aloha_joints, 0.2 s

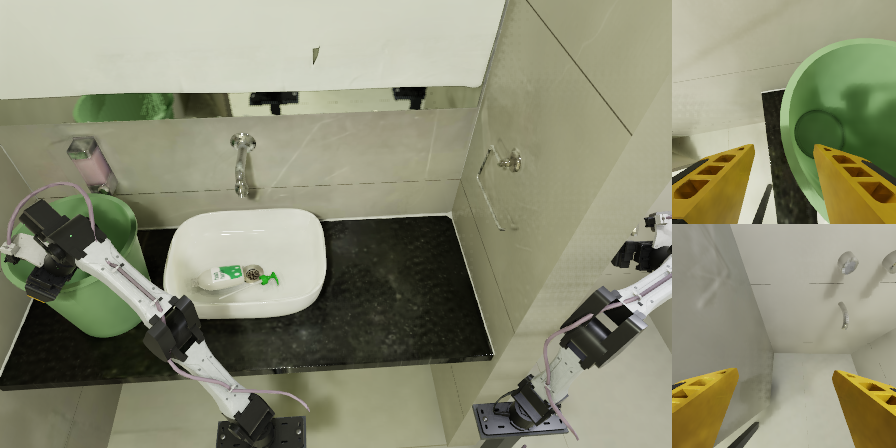R joints -64 92 95 -61 -49 -48, 275 -586 318, 84 2 -55, 0 -100 -3, 94. L joints 54 124 154 -81 -17 -20, 252 740 341, 11 65 -75, 98 -18 -1, 58. Camera -361 159 1172, 66 -4 -75, -7 -100 0
[0.944, 2.165, 2.680, -1.418, -0.297, -0.342, 0.62, -1.122, 1.604, 1.661, -1.067, -0.857, -0.842, 1.00]

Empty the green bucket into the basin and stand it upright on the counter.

done
